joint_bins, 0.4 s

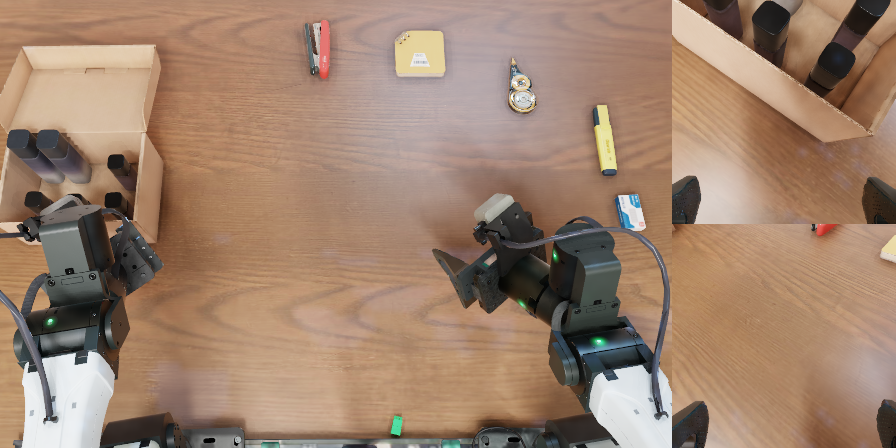R joints 10 55 18 3 -27 -15, 267 -131 123, 66 56 -51, 63 -77 -4, 78. L joints 7 55 34 -34 -10 -23, 243 324 122, 53 28 -80, 56 -82 9, 77. Camera 22 30 886, 33 0 -95, 0 -100 0

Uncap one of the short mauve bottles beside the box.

135 176 155 146 103 111 202 136 166 166 109 121 101 187
